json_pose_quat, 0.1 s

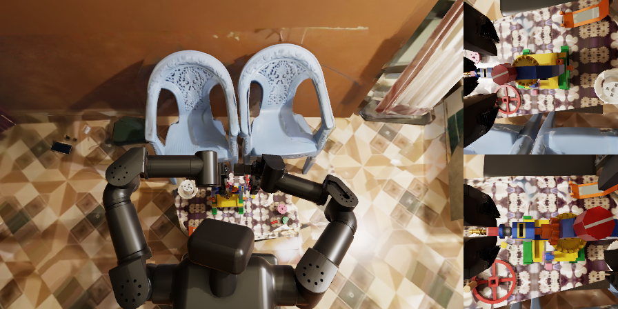R 403 -108 235, -11 19 -98, 99 3 -11, 13. L 397 16 320, 9 -16 -98, 100 0 9, 56. Camera 35 -27 1405, 43 2 -90, 2 -100 -1
{"right": {"position": [0.403, -0.108, 0.235], "rotation": [0.108, -0.695, -0.710, -0.029], "gripper": 0.013}, "left": {"position": [0.397, 0.016, 0.320], "rotation": [0.090, 0.706, 0.702, -0.025], "gripper": 0.056}}

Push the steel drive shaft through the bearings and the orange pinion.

{"right": {"position": [0.404, -0.103, 0.236], "rotation": [0.107, -0.697, -0.708, -0.027], "gripper": 0.000}}
